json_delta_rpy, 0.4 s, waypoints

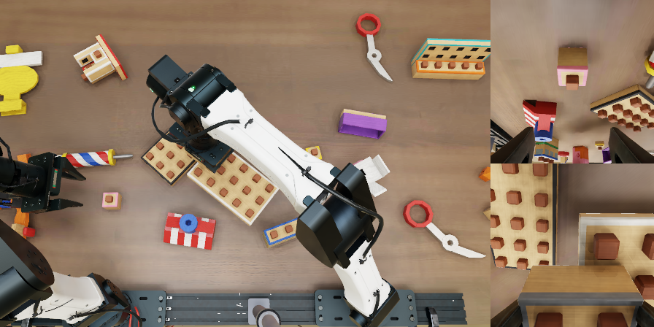R 288 74 139, -2 11 -99, -62 -79 -7, 63. L 218 315 110, 1 -51 -86, 100 2 0, 50. Camera 32 -2 896, 29 -1 -96, 0 -100 1

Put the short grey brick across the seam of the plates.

{"right": {"position": {"x": 10.4, "y": 6.3, "z": -48.7}, "rotation": {"roll": -5.3, "pitch": 0.9, "yaw": -2.1}, "grip": 0.49}, "left": {"position": {"x": 0.0, "y": -0.1, "z": 0.0}, "grip": 0.54}}
